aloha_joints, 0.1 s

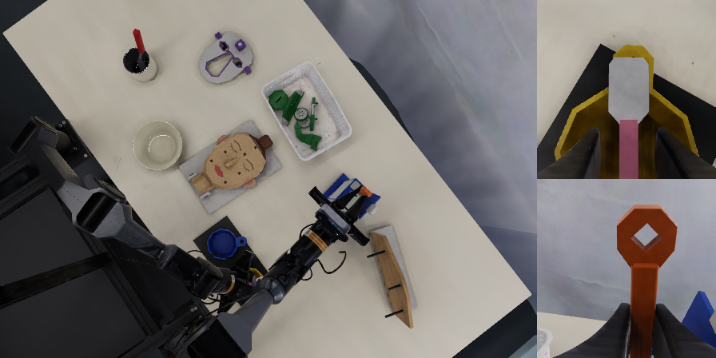R joints 5 111 -53 -7 -45 4, 518 -243 205, 98 15 -14, 15 -99 1, 12. L joints -70 145 -124 5 46 -15, 184 -277 39, 22 -41 -89, -88 -48 0, 29. Camera 348 -131 1175, 3 3 -100, 80 -60 0
[-1.216, 2.531, -2.161, 0.092, 0.808, -0.269, 0.29, 0.094, 1.940, -0.919, -0.116, -0.786, 0.078, 0.12]

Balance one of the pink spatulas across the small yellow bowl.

[-1.216, 2.512, -2.152, 0.092, 0.813, -0.268, 0.30, 0.083, 1.928, -0.929, -0.140, -0.770, 0.096, 0.00]
